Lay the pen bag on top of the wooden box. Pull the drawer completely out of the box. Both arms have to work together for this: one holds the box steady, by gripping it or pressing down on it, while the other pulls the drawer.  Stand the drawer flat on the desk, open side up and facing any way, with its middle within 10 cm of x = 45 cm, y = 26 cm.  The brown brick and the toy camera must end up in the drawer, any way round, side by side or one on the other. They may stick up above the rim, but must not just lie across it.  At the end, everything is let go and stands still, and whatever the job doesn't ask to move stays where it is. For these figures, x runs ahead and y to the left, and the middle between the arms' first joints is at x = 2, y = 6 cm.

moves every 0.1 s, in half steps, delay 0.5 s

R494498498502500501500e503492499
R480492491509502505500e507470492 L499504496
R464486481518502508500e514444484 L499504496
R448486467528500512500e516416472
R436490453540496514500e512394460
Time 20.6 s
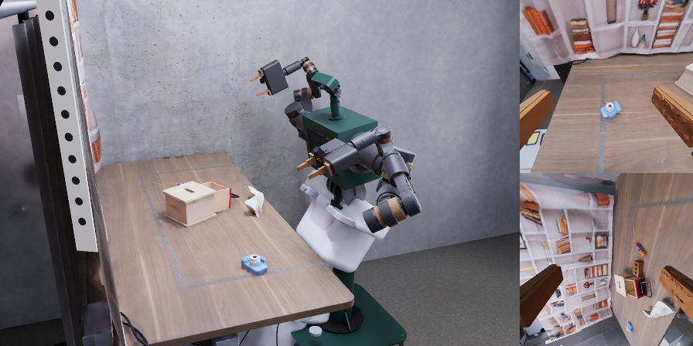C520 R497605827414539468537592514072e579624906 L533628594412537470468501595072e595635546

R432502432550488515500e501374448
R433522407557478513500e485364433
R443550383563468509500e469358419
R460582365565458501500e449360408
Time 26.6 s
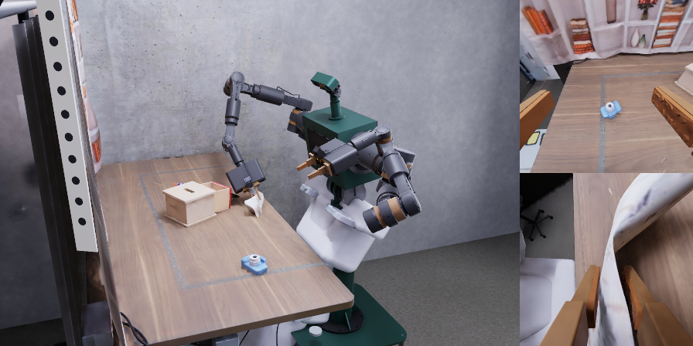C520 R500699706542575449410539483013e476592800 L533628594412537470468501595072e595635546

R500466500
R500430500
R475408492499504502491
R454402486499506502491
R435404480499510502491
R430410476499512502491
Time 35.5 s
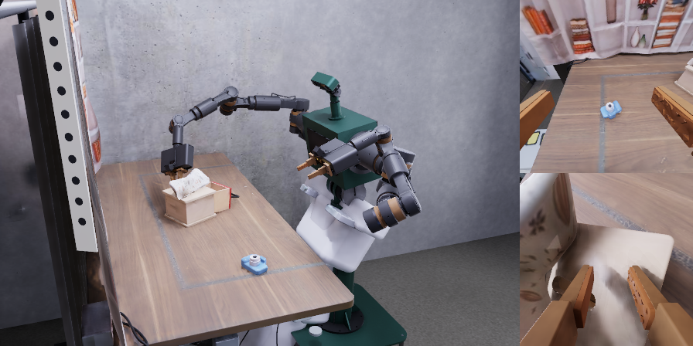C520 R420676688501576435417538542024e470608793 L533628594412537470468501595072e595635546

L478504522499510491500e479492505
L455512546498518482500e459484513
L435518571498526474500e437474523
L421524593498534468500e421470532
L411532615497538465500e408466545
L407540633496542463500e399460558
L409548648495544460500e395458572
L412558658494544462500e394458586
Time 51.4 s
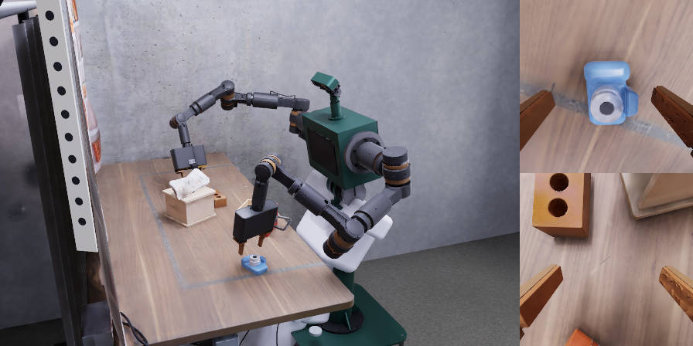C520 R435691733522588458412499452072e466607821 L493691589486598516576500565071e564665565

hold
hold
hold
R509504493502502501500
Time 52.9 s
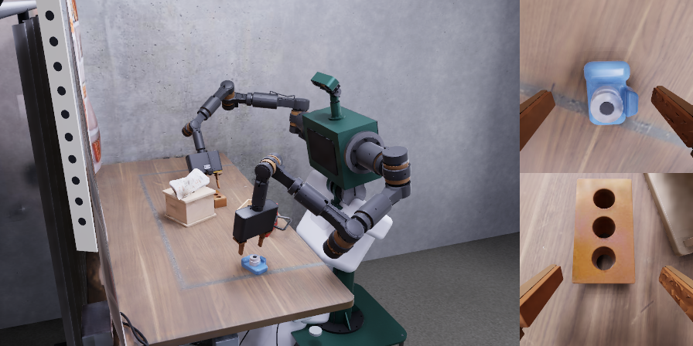C520 R451695727524586455411501454072e466607826 L493691589486598516576500565071e564665565

R508524488
R508520490
R504510495500500500460
R501502498500500500460
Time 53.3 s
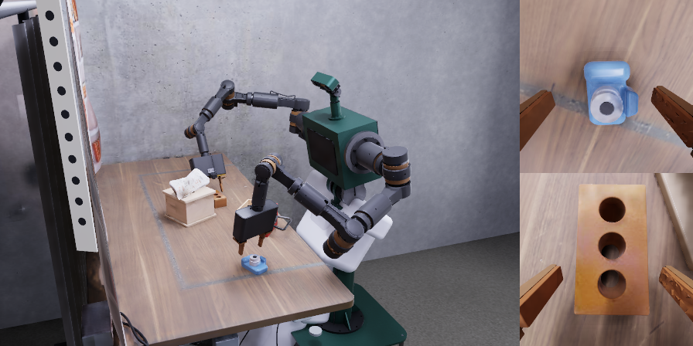C520 R454698724522588457411500454071e466606821 L493691589486598516576500565071e564665565

R500500500500500500460
R500500500500500500460
R500500500500500500460
R500500500500500500460
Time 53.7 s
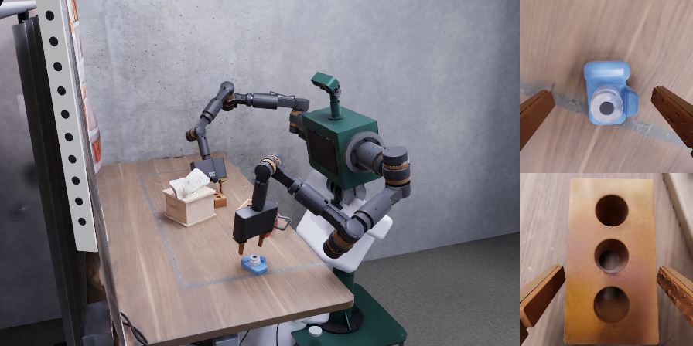C520 R455701722521588458411500454063e466607819 L493691589486598516576500565071e564665565

R514476515
R527452531
R538428517502514501490
R549416498506528500490
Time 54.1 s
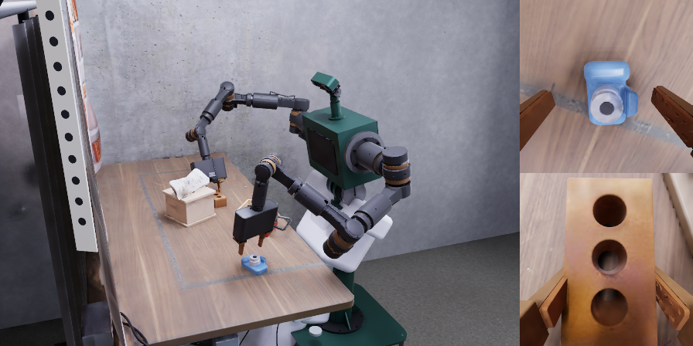C520 R455701721521588458411499454050e466607819 L493691589486598516576500565071e564665565

R557412488508532501490
R559412482508532503490
R549424485506528502490
R543436487506522502490
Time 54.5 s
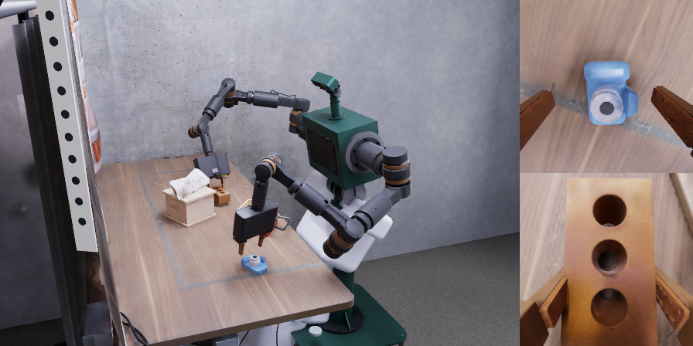C520 R459696725521588458410501456050e468602822 L493691589486598516576500565071e564665565

R522466493503512503490
R505492498
hold
hold
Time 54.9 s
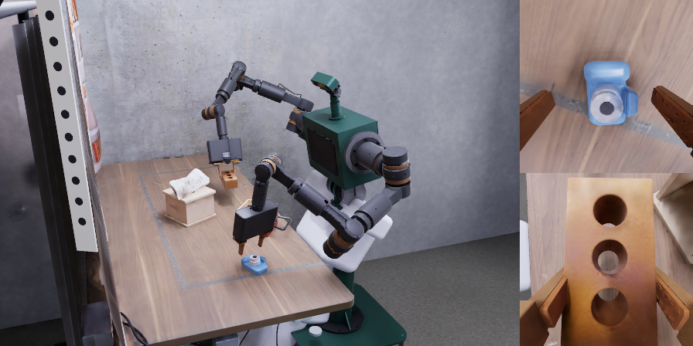C520 R471677722511590459402502479050e479583822 L493691589486598516576500565071e564665565

hold
R498502493501502498490e499500489
R495506471505508498490e504498459
R492508442511518499490e511496419
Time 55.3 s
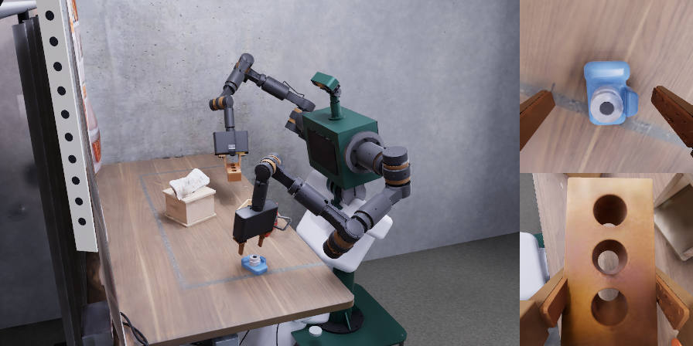C520 R475671721506591459401501487050e487575820 L493691589486598516576500565071e564665565

R495510416514526503490e522498387
R506510392513528505490e536502364
R523510372511530504490e552508351
R541508364509532505490e567516350
R562506363504528506490e576524359
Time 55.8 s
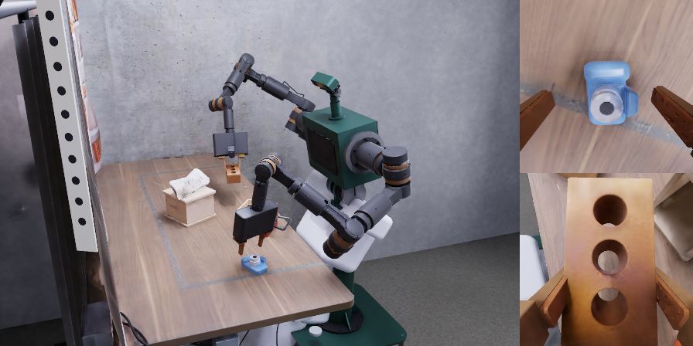C520 R474672717505592462400503492050e488575813 L493691589486598516576500565071e564665565

R576506372501524504490e580528378
R578506390499520504490e577528400
R569504416499516504490e563524427
R545502450499508502490e540516457
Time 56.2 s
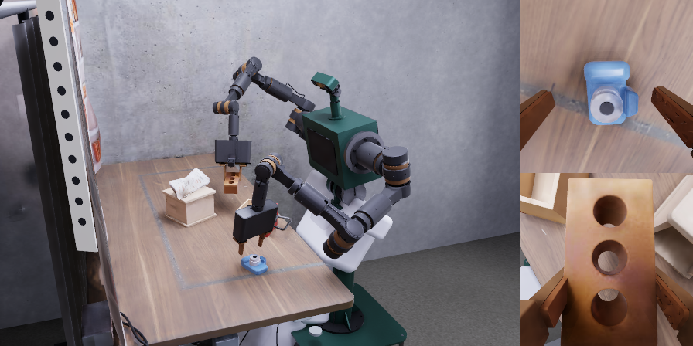C520 R476673693496595470401501516050e496576786 L493691589486598516576500565071e564665565

R519502481e516506484
hold
hold
hold
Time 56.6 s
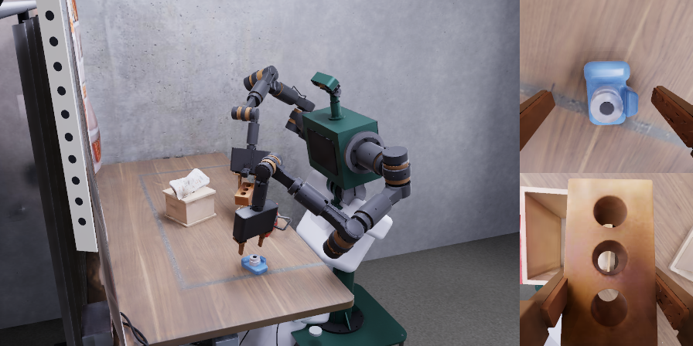C520 R491674669488595471406498534050e511581763 L493691589486598516576500565071e564665565

hold
R508506496
R517514493498502499490
R516512495
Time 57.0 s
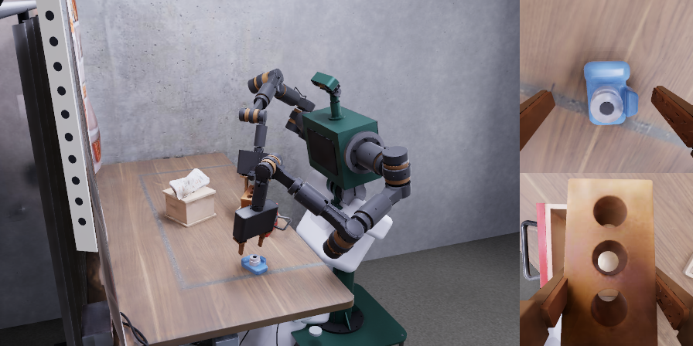C520 R495674664487595472407498536050e515583758 L493691589486598516576500565071e564665565

R512516496
R511522491
R508516494500502500490
R501506492
R496500488
R498508493492500506490
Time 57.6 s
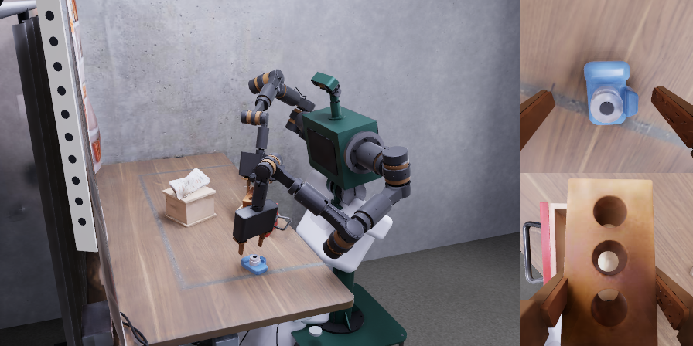C520 R497676663487595471407498537050e516583757 L493691589486598516576500565071e564665565

R501514498482500509490
R502516507480500508490
R500516506480500508490
R501524509490500505490
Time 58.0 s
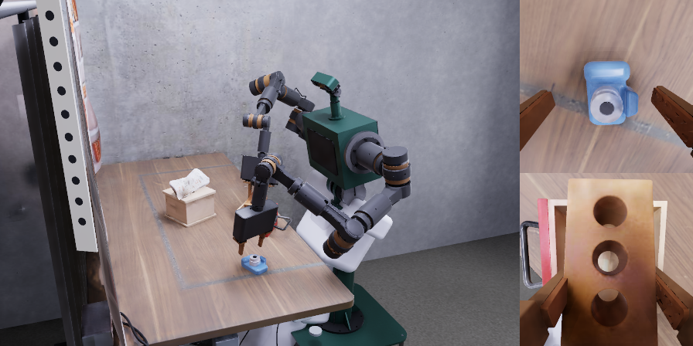C520 R498679662487595471407498538050e517584756 L493691589486598516576500565071e564665565

R501526504
R500528500
R500528500
R502524501
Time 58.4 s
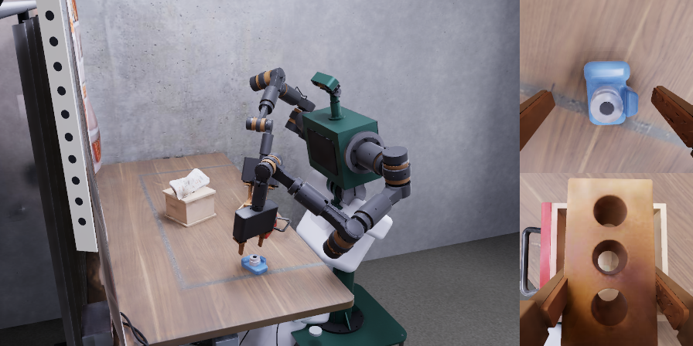C520 R498682660482589458408499538050e517581758 L493691589486598516576500565071e564665565

R502524501
R500526500
R499530502
R501530503
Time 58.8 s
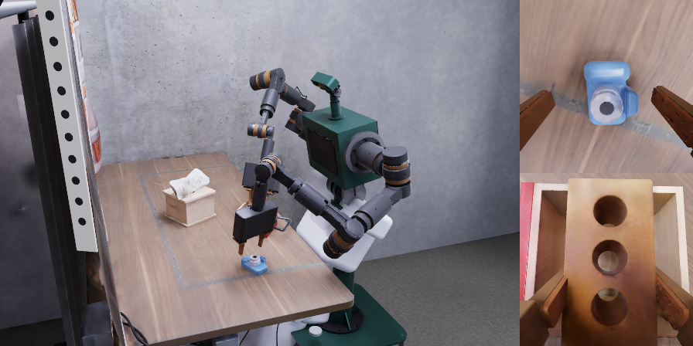C520 R498687661480588456408498538050e517582758 L493691589486598516576500565071e564665565

R502524501
R502512501500500500514
R500502500500500500511
R500500500500500500508
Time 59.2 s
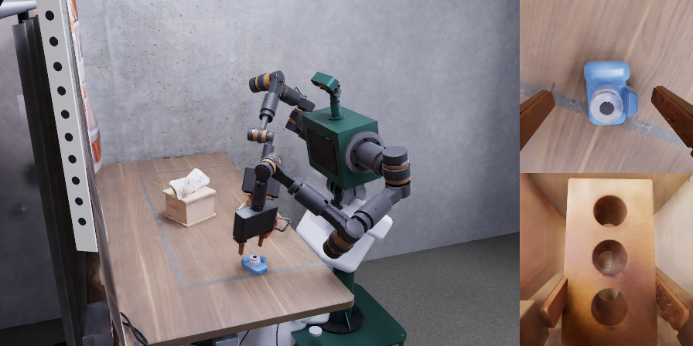C520 R498692661480587456408498538050e516584756 L493691589486598516576500565071e564665565

hold
hold
hold
R500468500
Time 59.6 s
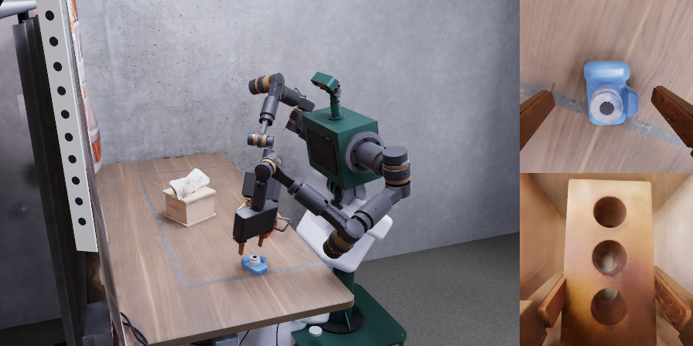C520 R498696661480587456408498539056e516586755 L493691589486598516576500565071e564665565

R500436500
R492416518
R483410537
R477420562
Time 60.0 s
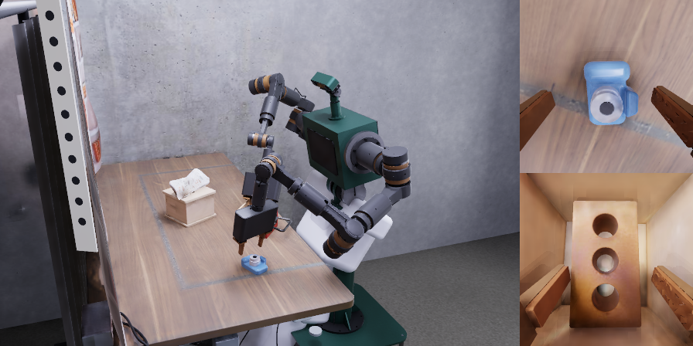C520 R498696661480587456408499539061e516585756 L493691589486598516576500565071e564665565

R471430579
R469436584
R469436584
R469436584
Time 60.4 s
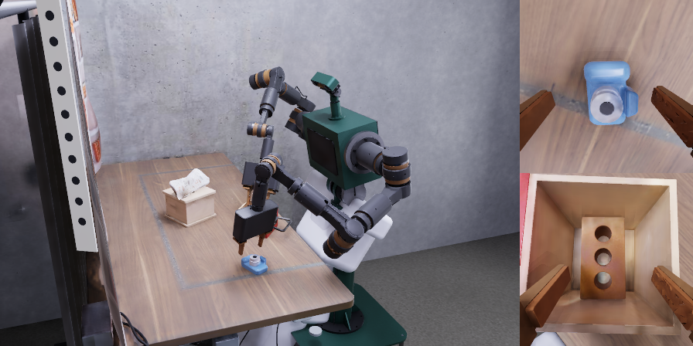C520 R497684664481588457408499538061e516579762 L493691589486598516576500565071e564665565

R469436584
R473444571
R478454558
R488476530
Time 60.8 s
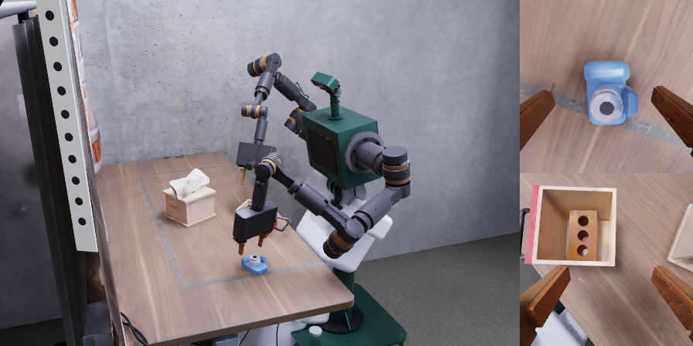C520 R492670681481588457408499538061e514567779 L493691589486598516576500565071e564665565

R495492507
hold
hold
L499512502
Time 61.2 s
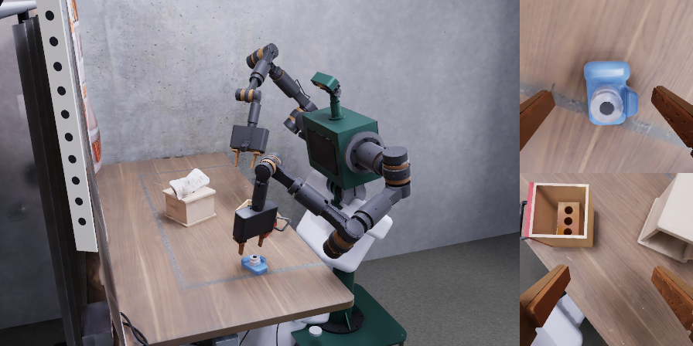C520 R486658697481588457408499539061e512561796 L493691589486598516576500565071e564665565

L498522506500502500500
L499528508
L499528508
L500528506500502500500
L498526506500502500494
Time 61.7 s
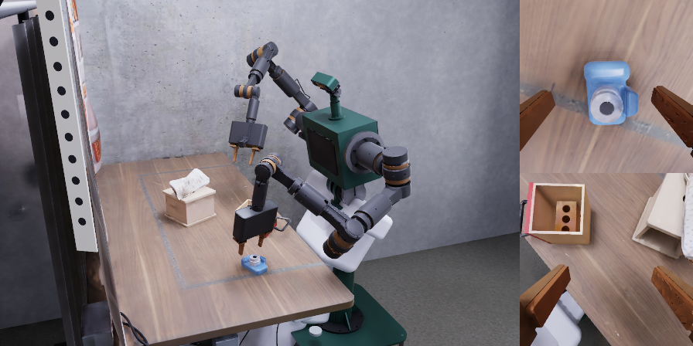C520 R485656699480588456408499539061e512559800 L493692589486598516576500565071e564666565

L498528506500502500494
L498528506
L498528506
L498526506
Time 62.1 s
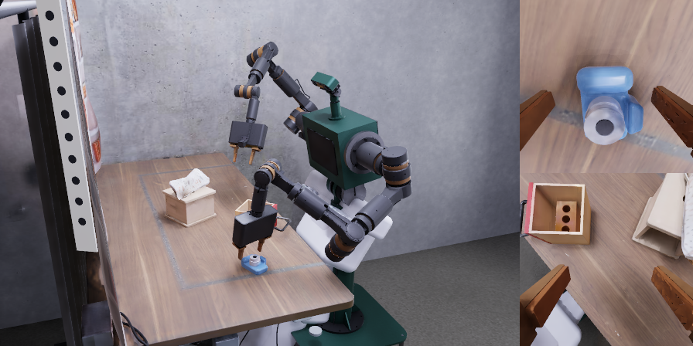C520 R485656699480588456408499539061e512559800 L492697591486598517576500565071e565669566

L499516502500500500460
L500506500500500500460
L500500500500500500460
L500500500500500500460
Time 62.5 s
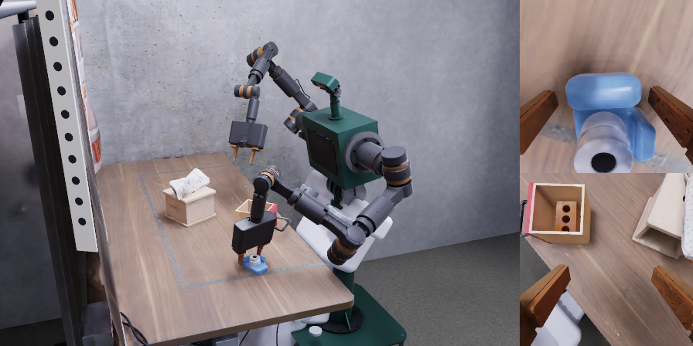C520 R485656699480588456408499539061e512559800 L492703592486598517577500564067e566672566

L500500500500500500460
L500500500500500500460
L501474504
L502450507
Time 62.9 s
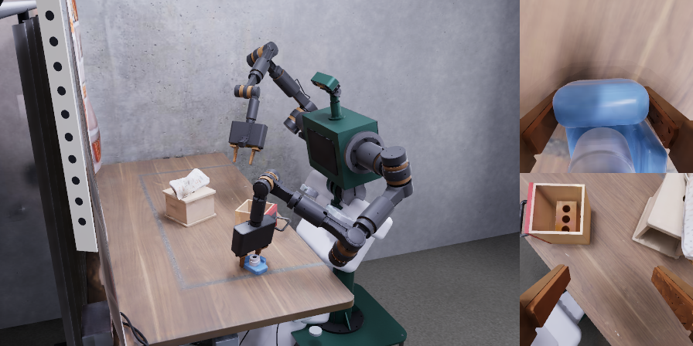C520 R485656699480588456408499539061e512559800 L491706592486598517577500564052e567673567

L500434523500512500490
L503428541500524500490
L503426554499528502490
L505428559499530502490
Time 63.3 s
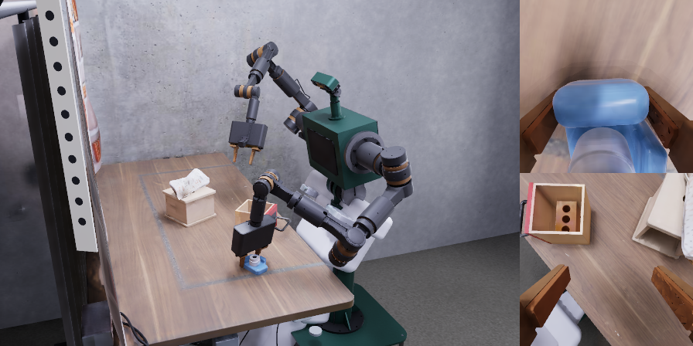C520 R485656699480588456408499539061e512559800 L492705592486598517577500564052e566672567

L505440553499526502490
L503452541499520502490
L501474522500510500490
L500492506
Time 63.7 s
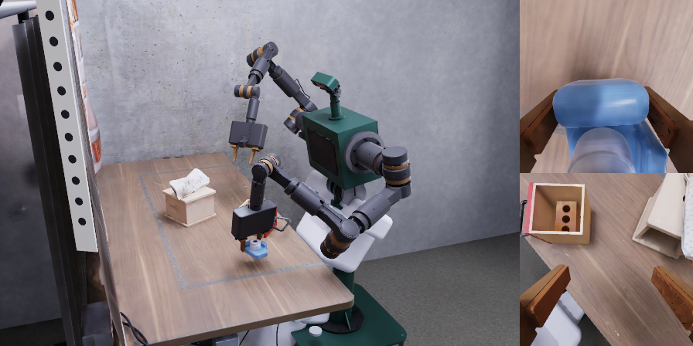C520 R485656699480588456408499539061e512559800 L493692599489598518583499555052e561666569

hold
hold
hold
L496498537500514500490e487494513
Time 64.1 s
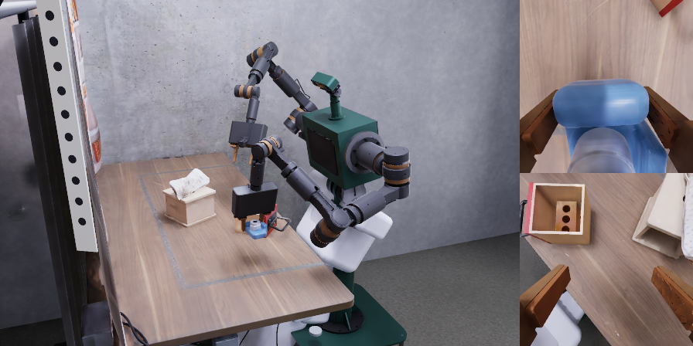C520 R485656699480588456408499539061e512559800 L494681608491598519592501540052e555660572

L491496624499550502490e452478547
L499494711499584502490e421460589
L525496748498598499490e413448616
L545502719496590499490e427448614
L543504640496560499490e455464580
L520502553496522499490e484484535
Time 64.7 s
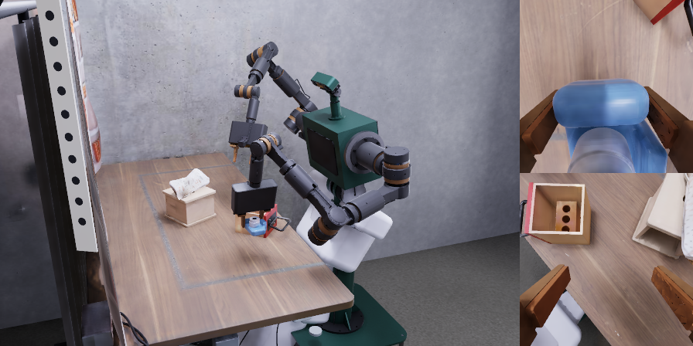C520 R485656699480588456408499539061e512559800 L493680616493598520595500530051e551658576

L502500511
hold
hold
hold
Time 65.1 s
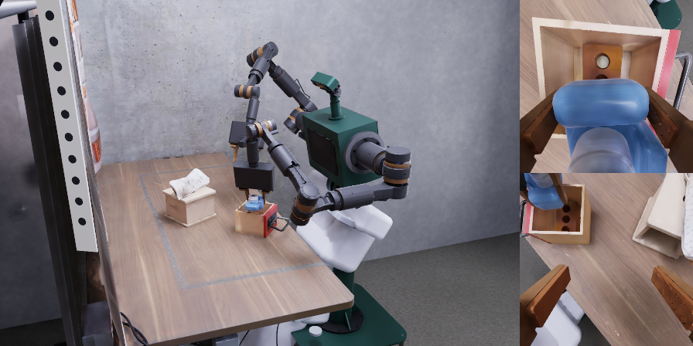C520 R485656699480588456408499539061e512559800 L499681661507598519594500467051e537649595

L499512497
L497524497502500501490
L498528499
L498528499503502499490
L498520499
L500520500
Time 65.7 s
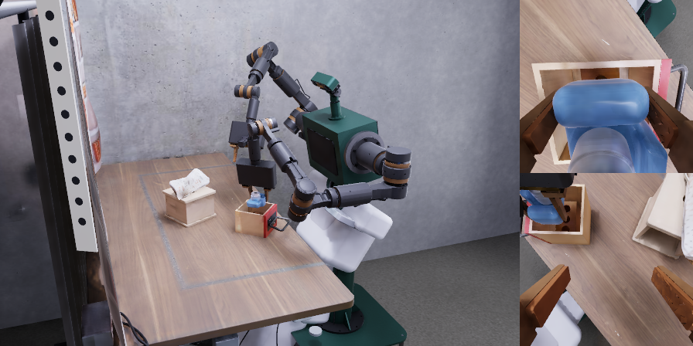C520 R485656699480588456408499539061e512559800 L501681665508598518592499461051e535648599

L500526500
L502530501
L502530501
L500520500
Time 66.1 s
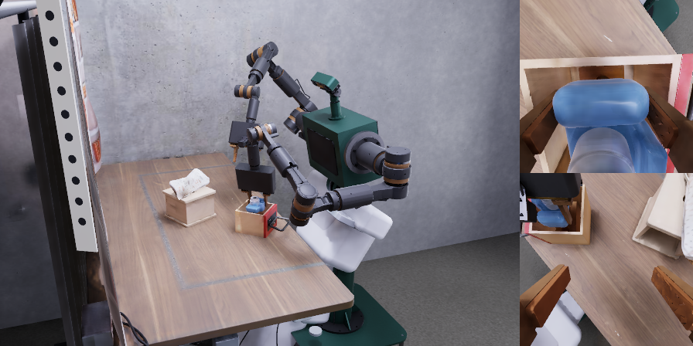C520 R485656699480588456408499539061e512559800 L500686665508598519592500461051e536651598

L501514498
L500512500
L500508500500500500514
L502502501500500500508
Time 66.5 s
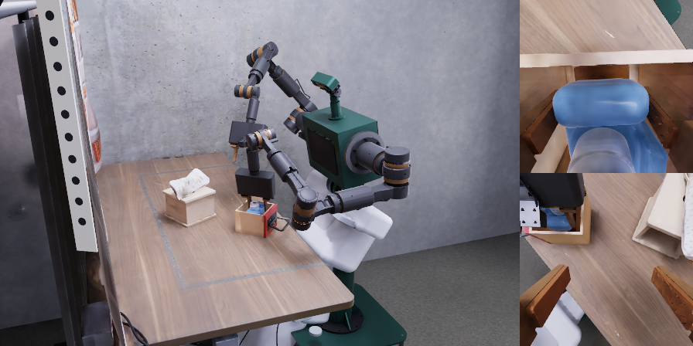C520 R485656699480588456408499539061e512559800 L500691665508598519592500461051e537654597

L500500500500500500505
hold
hold
hold
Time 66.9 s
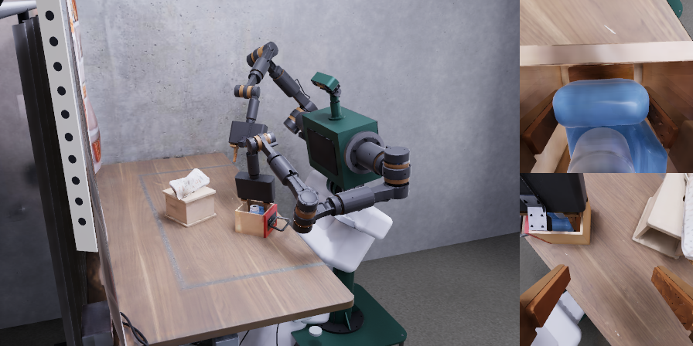C520 R485656699480588456408499539061e512559800 L500694665509598519592500461052e537657597

hold
L500476500
L500452500
L499428502
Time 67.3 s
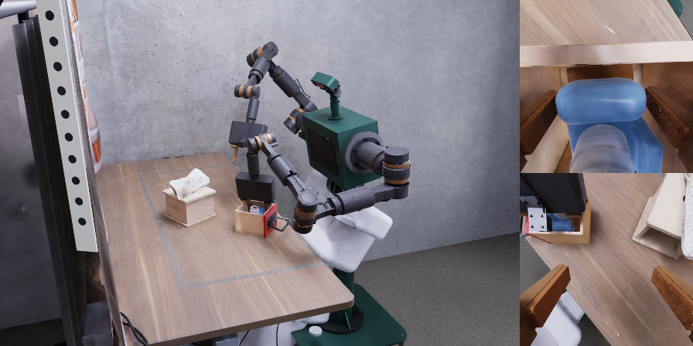C520 R485656699480588456408499539061e512559800 L500694665508598519592500461059e537656597

L499416502
L498424499
L498438499
L498466499
L499490502
hold
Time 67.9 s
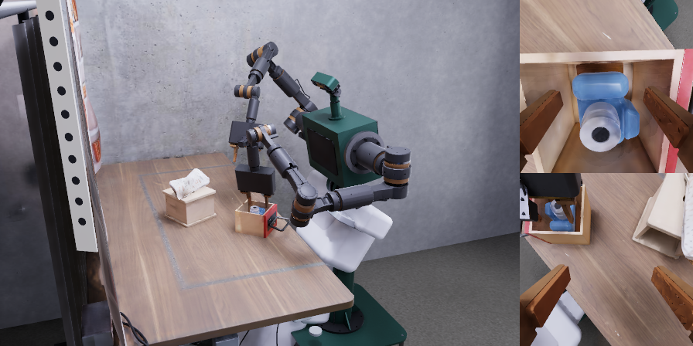C520 R485656699480588456408499539061e512559800 L500684664509598519592499461059e536650598

hold
hold
hold
hold
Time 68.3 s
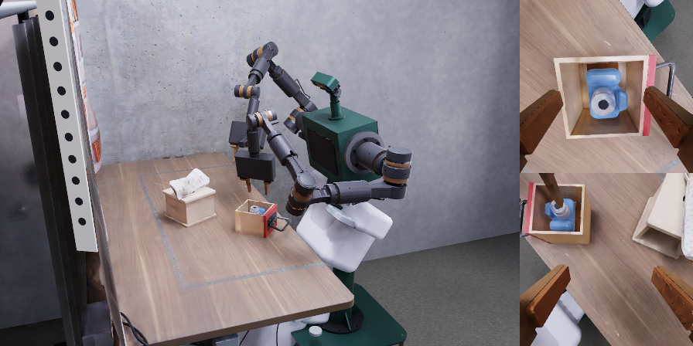C520 R485656699480588456408499539061e512559800 L500673664508598519592500461059e535642599

hold
hold
hold
hold
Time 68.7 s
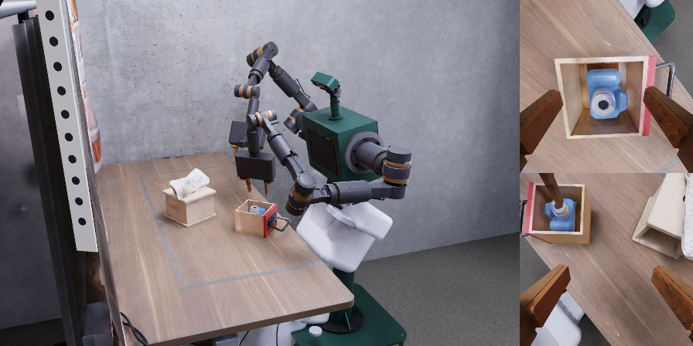C520 R485656699480588456408499539061e512559800 L500673664508598519592500461059e534642599

hold
hold
hold
hold
